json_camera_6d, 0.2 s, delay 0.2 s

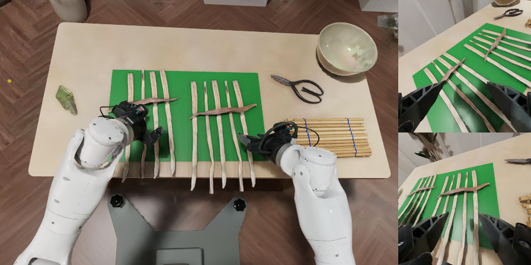R 157 8 871, -41 -32 85, 90 -2 43, 63. L -157 -42 846, 28 -27 92, 73 68 -3, 85. Camera 890, 8 -36 -93
{"right": {"position": [0.157, 0.008, 0.871], "rotation": [0.119, -0.947, -0.300, 0.903, -0.022, 0.430], "gripper": 0.063}, "left": {"position": [-0.157, -0.042, 0.846], "rotation": [0.617, -0.685, -0.387, 0.735, 0.678, -0.027], "gripper": 0.085}}

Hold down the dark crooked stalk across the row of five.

{"right": {"position": [0.171, 0.046, 0.898], "rotation": [-0.077, -0.997, -0.008, 0.986, -0.077, 0.146], "gripper": 0.033}, "left": {"position": [-0.101, -0.059, 0.852], "rotation": [0.814, -0.549, -0.189, 0.519, 0.834, -0.186], "gripper": 0.074}}
